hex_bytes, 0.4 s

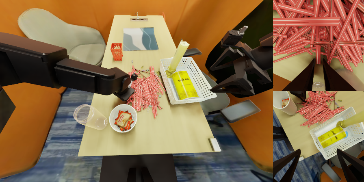R 265 223 185, -35 93 14, 40 1 92, 99. L -61 426 208, 0 100 0, 79 0 -61, 21. Base. Camera 444, 1 86 51, 100 -1 0

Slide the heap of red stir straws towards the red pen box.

8008008008008008000008027F283C7FF7F37EFC7A800800800
